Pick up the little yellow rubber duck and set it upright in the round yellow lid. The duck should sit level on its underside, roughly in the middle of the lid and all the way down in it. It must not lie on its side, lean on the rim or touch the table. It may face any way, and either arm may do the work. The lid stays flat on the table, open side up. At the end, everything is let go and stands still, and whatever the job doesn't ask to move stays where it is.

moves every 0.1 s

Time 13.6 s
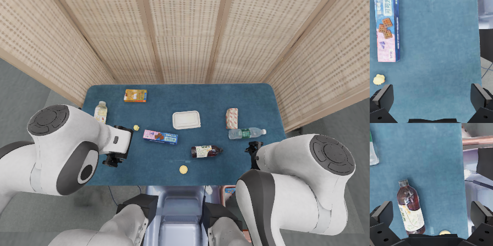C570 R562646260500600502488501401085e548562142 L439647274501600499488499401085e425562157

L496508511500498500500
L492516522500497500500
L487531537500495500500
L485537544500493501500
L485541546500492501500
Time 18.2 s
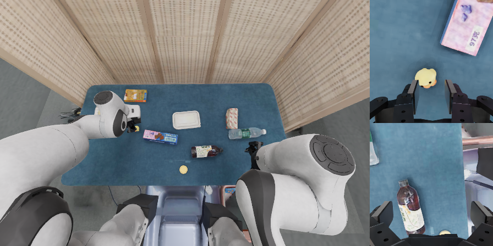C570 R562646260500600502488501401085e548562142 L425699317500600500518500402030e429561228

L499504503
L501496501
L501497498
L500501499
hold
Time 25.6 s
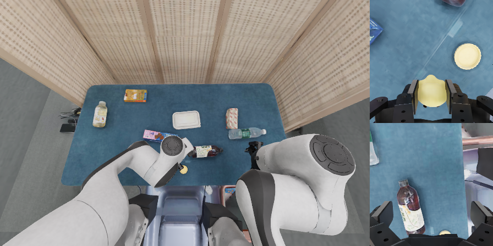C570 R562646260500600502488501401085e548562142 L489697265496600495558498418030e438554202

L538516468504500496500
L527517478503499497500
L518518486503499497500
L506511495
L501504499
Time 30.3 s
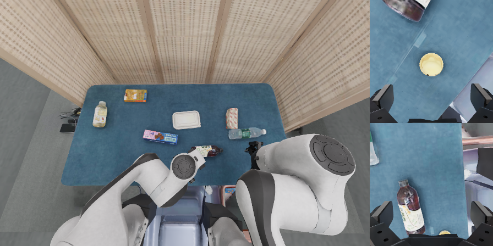C570 R562646260500600502488501401085e548562142 L499690256499600500558500419085e434554192

L500502500
hold
hold
hold
hold
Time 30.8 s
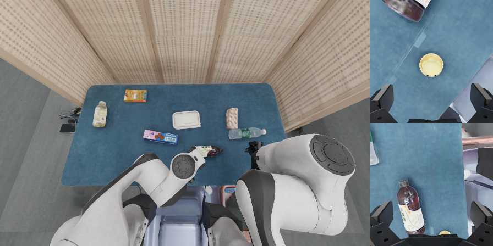C570 R562646260500600502488501401085e548562142 L499691256499600500558500419085e435554192

hold
hold
hold
hold
hold
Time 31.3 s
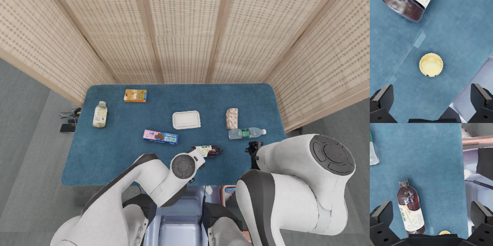C570 R562646260500600502488501401085e548562142 L499691256499600500558500419085e435554192

hold
hold
hold
hold
hold
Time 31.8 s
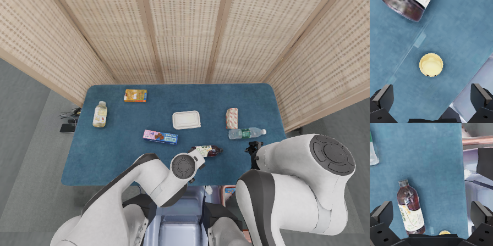C570 R562646260500600502488501401085e548562142 L499691256499600500558500419085e435554192

done
